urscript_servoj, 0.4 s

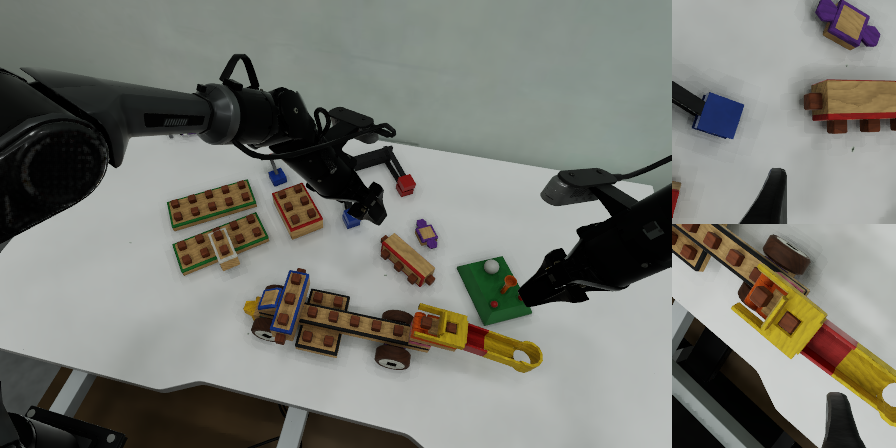R joints 1 96 -58 28 63 -49, 276 -211 212, -6 40 -91, 54 -76 -37, 41. L joints -23 123 -83 -37 36 35, 409 22 140, 17 -48 -86, -58 -75 31, 78. Camera 21 -22 643, 56 12 -82, 21 -98 0
servoj([0.0206, 1.6736, -1.0109, 0.4835, 1.0993, -0.8521]) # right
rq_move(149) # right
servoj([-0.4001, 2.1506, -1.4421, -0.6378, 0.6275, 0.6119]) # left
rq_move(55) # left

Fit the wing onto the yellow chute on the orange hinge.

servoj([-0.1059, 1.6574, -0.9683, 0.6415, 1.1090, -0.8236]) # right
servoj([-0.4927, 2.3151, -1.6624, -0.5063, 0.5928, 0.6550]) # left
rq_move(52) # left
